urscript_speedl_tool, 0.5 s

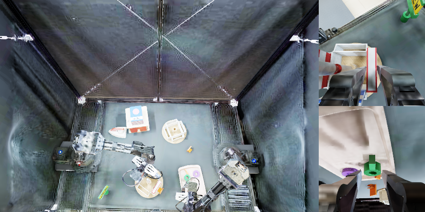R 195 1203 39, 9 77 63, -99 -1 15, 30. L -85 1134 106, -28 86 -42, -82 1 57, 18. Camera 1256, 2 90 44, 100 -2 0

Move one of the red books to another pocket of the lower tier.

speedl(in_tool([0.000, 0.000, 0.000, 0.00, 0.00, 0.00]), a=5) # right
rq_move(131) # right
speedl(in_tool([-0.033, -0.008, -0.019, -0.36, 0.00, 0.62]), a=5) # left
rq_move(255) # left
